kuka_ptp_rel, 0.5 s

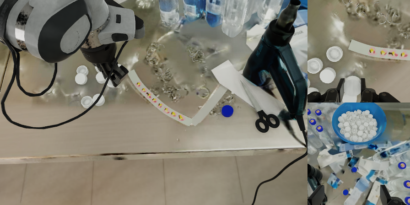R joints -6 -62 -5 -159 0 124 -9, 354 -440 388, 47 -1 -88, 0 -100 1, 89. L joints -20 8 -9 -145 4 152 14, 405 164 56, 1 0 -100, -71 -70 0, 29. Camera -17 8 700, 47 7 -88, -3 -99 -10

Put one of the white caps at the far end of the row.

L: PTP_REL {A1 3.49, A2 -6.11, A3 2.56, A4 -8.23, A5 -1.60, A6 2.48, A7 10.04}
L: GRIP(0.0)
